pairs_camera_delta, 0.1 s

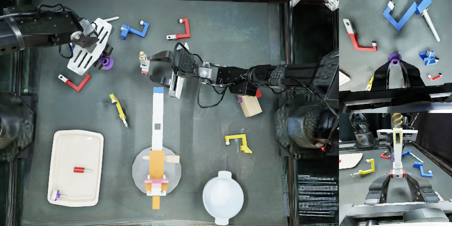R -63 -133 639, -96 -17 23, 18 -98 6, 39. L -194 -155 658, -2 5 100, 51 -86 5, 24. Camera 699, 5 -7 -100

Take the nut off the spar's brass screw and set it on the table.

R: rotation rx=+0.0 ry=+0.2 rz=+0.0 grip=-39 | L: position x=-4 y=+1 z=+11 rotation rx=-1.0 ry=-1.1 rz=+0.0 grip=-24
